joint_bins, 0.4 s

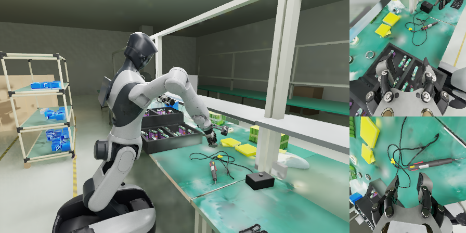R joints -121 34 90 -107 91 15 -7, 452 -409 213, 53 1 -85, -67 -60 -43, 50. L joints 58 -9 -62 -126 9 -19 -32, 394 161 394, 45 -72 -53, -85 -53 0, 69. Camera -332 -1364 714, 43 87 -25, 89 -45 0

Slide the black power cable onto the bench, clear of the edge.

47 193 183 171 144 145 95 106 128 128 128 128 128 128 128 148
